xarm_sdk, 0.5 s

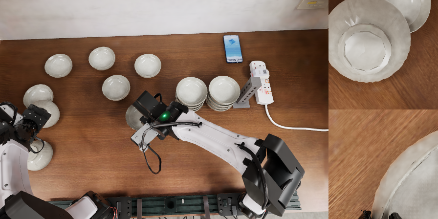R 278 69 93, 23 26 -94, 64 69 35, 10. L 297 465 140, 57 25 -78, 72 -62 32, 76. Camera 66 24 793, 36 0 -93, -4 -100 -1
right.set_servo_cartesian([277.8, 69.2, 92.6, 159.4, -0.5, 137.3])
right.set_gripper_position(95)
left.set_servo_cartesian([297.4, 465.4, 139.9, 157.6, -32.2, 61.4])
left.set_gripper_position(685)

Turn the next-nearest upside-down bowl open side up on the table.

right.set_servo_cartesian([275.9, 68.5, 92.4, 159.7, -0.1, 138.6])
right.set_gripper_position(0)
left.set_servo_cartesian([291.4, 475.7, 130.8, 159.8, -31.3, 62.3])
left.set_gripper_position(687)
